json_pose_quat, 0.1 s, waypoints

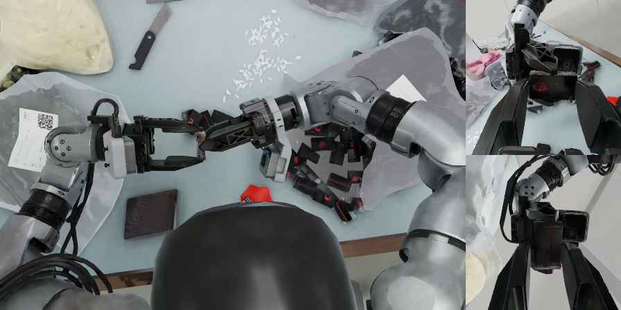R 222 47 144, -26 97 1, -41 -12 90, 22. L 217 60 145, -11 -99 2, -91 9 -40, 37. Camera 109 18 698, 16 -1 -99, -9 -100 0
{"right": {"position": [0.222, 0.047, 0.144], "rotation": [0.065, -0.244, 0.661, 0.707], "gripper": 0.022}, "left": {"position": [0.217, 0.060, 0.145], "rotation": [0.425, 0.352, -0.606, 0.573], "gripper": 0.037}}

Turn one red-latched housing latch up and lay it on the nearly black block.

{"right": {"position": [0.223, 0.047, 0.145], "rotation": [0.067, -0.245, 0.657, 0.710], "gripper": 0.034}, "left": {"position": [0.217, 0.060, 0.144], "rotation": [0.424, 0.352, -0.608, 0.572], "gripper": 0.025}}
